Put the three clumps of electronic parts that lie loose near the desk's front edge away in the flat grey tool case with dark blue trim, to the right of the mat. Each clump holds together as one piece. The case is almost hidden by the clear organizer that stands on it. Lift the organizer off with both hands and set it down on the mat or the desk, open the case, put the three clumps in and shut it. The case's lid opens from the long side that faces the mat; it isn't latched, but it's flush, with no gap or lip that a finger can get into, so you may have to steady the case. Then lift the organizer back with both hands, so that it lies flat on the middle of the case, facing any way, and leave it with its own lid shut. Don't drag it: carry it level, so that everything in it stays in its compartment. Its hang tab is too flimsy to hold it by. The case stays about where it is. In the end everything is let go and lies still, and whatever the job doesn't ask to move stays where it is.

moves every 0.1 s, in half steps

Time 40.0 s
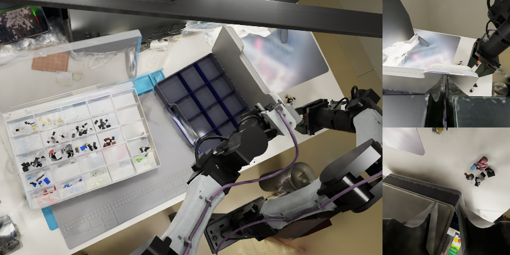C568 R639716319466588533530543415031 L606671313574501568567502426000

R525482512495522464500 L564538550486496503500
R527480513492524460506 L547546535486496503500
R530480511488526459506 L529556520485498505500
R528480511488528459510 L500566489483490506500
R529480509489526462507 L477574465479484505500
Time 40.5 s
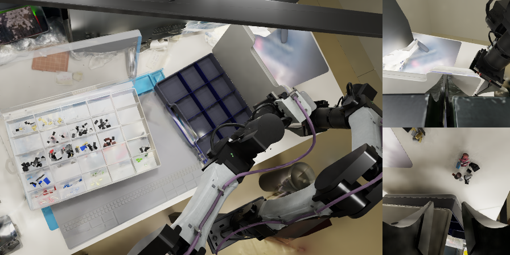C568 R640717317484596523522526406042 L611671317573503569569501427000

R528480506491526462500 L458580441474478505500
R526480510497518469500 L465546450482482502500
R522480509494518470506 L459504455491480495500
R522478509494518470506 L449494453492476493500
R519478505491520467500 L435516439487474495500
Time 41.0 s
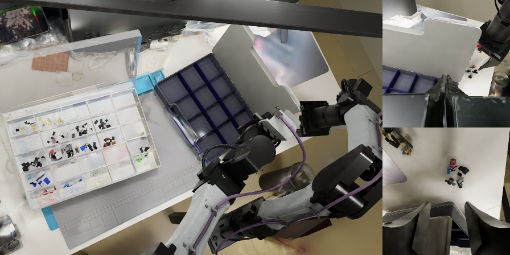C568 R642718315497599514513514402050 L602681307565515575576497435000

R517474506495514473500 L457512456491480495500
R518474503494516472507 L451512464491478495514
R521474502494518472507 L437518469489476496506
R521474502491520469500 L418526462486474497500
R519474505495516473500 L440518473489480496500
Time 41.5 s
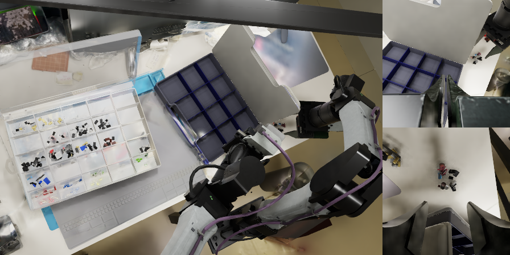C568 R642719313507600503504503400056 L592682298556519580582495444003

R519486507497514473500 L434518481488480498500
R521498508499512474500 L424528486485478499500
R519510507497512475500 L404542483481476504500
R517508511500508478500 L422536492484478502500
R519500518503504480500 L419532495485478501505
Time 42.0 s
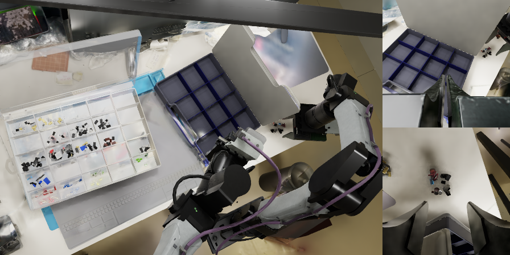C568 R643721311513599496496497400056 L580681295549522584587492452003

R520498520506502483500 L416538491484478502505
R517498522506500485500 L397546489481476504505
R517496522508498486500 L419538493484480502500
R517496523508498486500 L420536491484480502500
R516496521507498488500 L418542486482482502500
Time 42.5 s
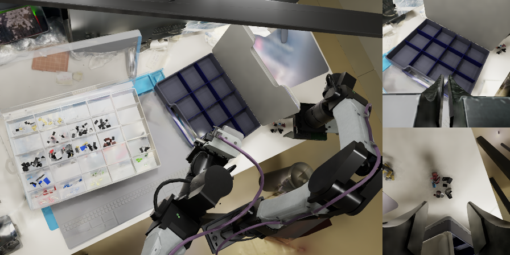C568 R644721312517598497496497400056 L566682294540527588592491461006

R511496515505500491500 L399548483480478503500
R507496509504500495500 L423542488484482502500
R504496506 L428540486484484502505
R501496503 L425546482482484502505
L405550481480480503500
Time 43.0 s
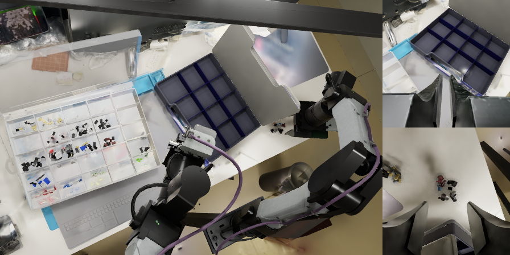C568 R645721314520598498496499400056 L550684293530532590596491472010

L427544483482484502500
L432542481482486502500
L429546477480486501500
L410552477478482502500
L433546479481488499500
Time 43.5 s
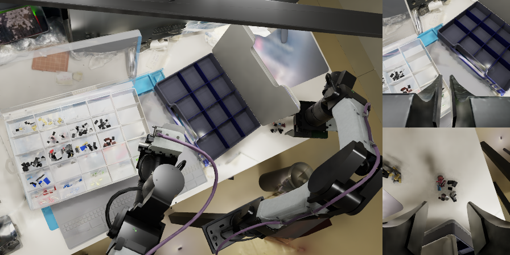C568 R645721314520598498496499400056 L534685291518537591598492484010

L438546478481490499505
L435550475479490498505
L417552475477486500500
L440546477481490499500
L443546476480492501500
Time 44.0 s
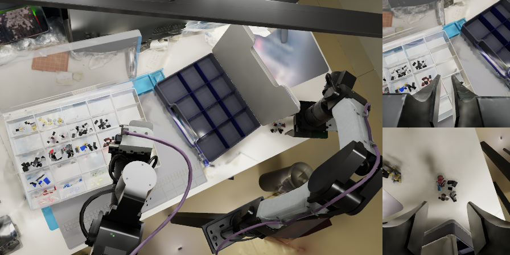C568 R645721314520598498496499400056 L520686290509542590599491494015

L438550472478492500500
L418552473478488502500
L441548475480492501500
L445548475480494501505
L442548473480494501505
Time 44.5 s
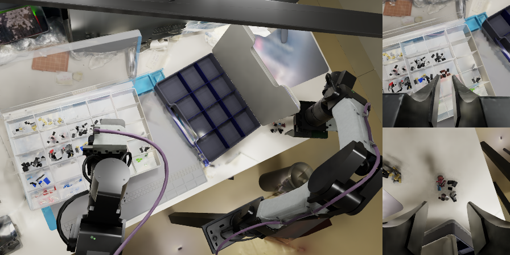C568 R645721314520598498496499400056 L506688288501548588600491504018

L420546474480488503500
L445540477482492502500
L447540477483494500500
L442536478483494500500
L421534478483490500500
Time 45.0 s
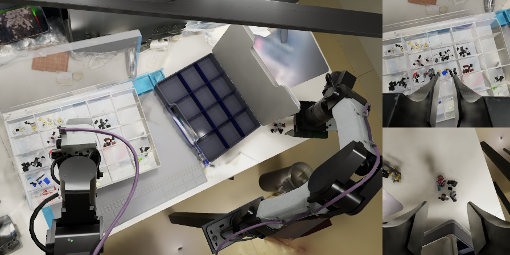C568 R645721314520598498496499400056 L491691285491554584599494515019

L446530484485494499500
L449526487485496499505
L443526491485494499505
L422526492483490500500
L445528492485494499500
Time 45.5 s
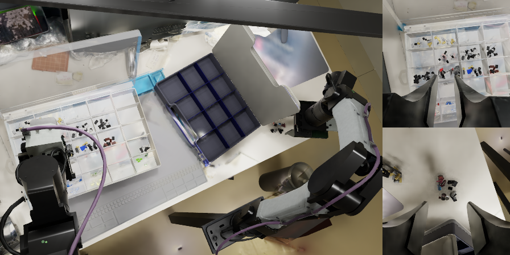C568 R645721314521598498496499400056 L476693282482558579597497525023

L450530492484494498500
L443532491484494498500
L422532492482488497500
L422544498484490498505
L436552506484494496505
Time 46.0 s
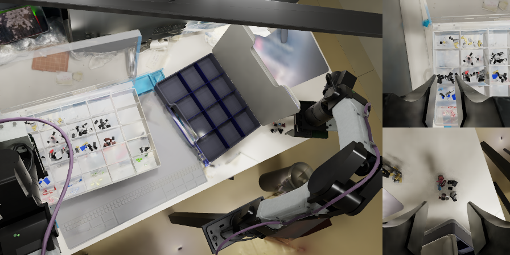C568 R645721314521598498496499400056 L462696280474563573594500533027

L453556512487496495500
L466542515493498497500
L479534522
L485528528
L485528533
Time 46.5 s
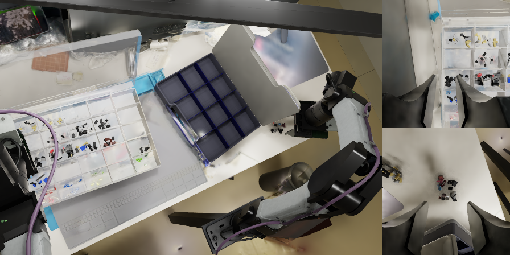C568 R645721314521598498496499400056 L457703281474568568594501535028

L486528531
L487526529
L489524528
L490524526
L490524526
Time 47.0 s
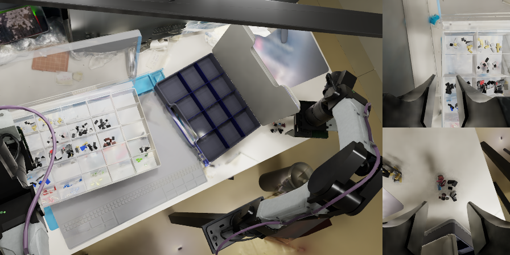C568 R645721314521598498496499400056 L456706284474568569594501535028

L491524522
L493520519
L495516518
L496514516
L497516514
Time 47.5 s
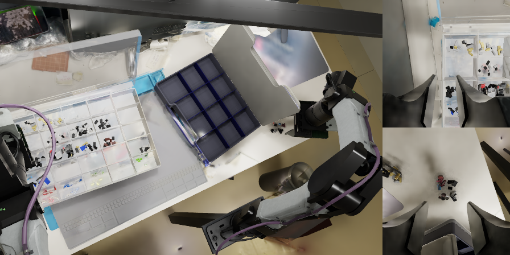C568 R645721314521598498496499400056 L455706285473567569594501535028

L498516512
L498516512
L498514510
L500508506
L500502504
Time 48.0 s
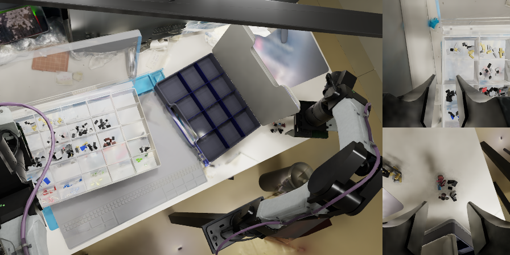C568 R645721314521598498496499400056 L455708287474567569594501535028

hold
hold
hold
L501504498
L501504498
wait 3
R498518499500496500500
R498534499500492500500
R498536499500492500500
